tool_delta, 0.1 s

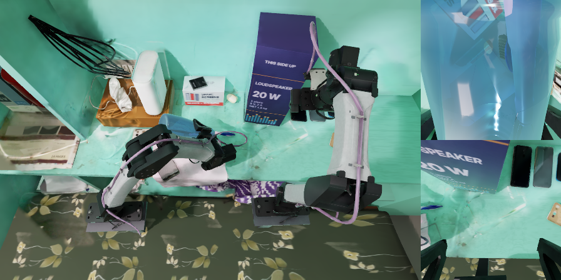R 320 571 437, 0 90 44, 100 -1 1, 90. L -69 761 459, -45 12 89, -52 77 -37, 72. Camera 875, 1 88 47, 100 -1 0

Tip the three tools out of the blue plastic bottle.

R500500500 L480515505499497522487
